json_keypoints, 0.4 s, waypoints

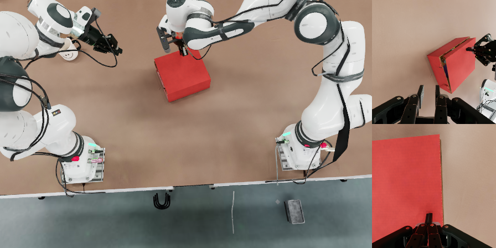R 444 10 132, 6 -3 -100, 96 28 5, 0. L 402 302 228, -8 -62 -78, -10 -78 62, 24. Camera -255 16 1139, 31 0 -95, -6 -100 -1
{"right": {"points": [436.6, 13.4, 251.8, 434.6, 7.0, 131.6, 453.7, 12.7, 132.6]}, "left": {"points": [411.7, 375.9, 321.6, 400.1, 284.6, 241.5, 404.6, 318.8, 214.0]}}

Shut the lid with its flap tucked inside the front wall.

{"right": {"points": [439.5, 16.5, 221.0, 428.8, 13.0, 101.1, 448.0, 19.1, 100.9]}, "left": {"points": [411.8, 375.3, 322.0, 400.4, 284.4, 241.5, 405.0, 318.2, 214.5]}}
